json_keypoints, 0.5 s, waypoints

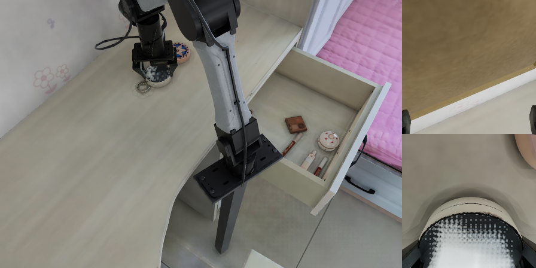R 361 -297 239, -1 -1 -100, -48 -88 1, 72. L 278 251 545, 85 0 -53, -1 -100 -1, 98. Camera -240 -36 946, 44 -30 -85, -56 -83 0
{"right": {"points": [362.4, -295.9, 359.2, 383.4, -257.0, 238.6, 339.0, -337.6, 239.9]}, "left": {"points": [175.9, 250.7, 608.9, 277.0, 191.4, 544.4, 278.1, 309.6, 545.9]}}

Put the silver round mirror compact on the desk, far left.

{"right": {"points": [361.5, -292.1, 355.6, 371.7, -269.2, 235.5, 348.4, -314.6, 235.7]}, "left": {"points": [175.9, 250.7, 609.1, 277.0, 191.5, 544.6, 278.2, 309.7, 546.2]}}
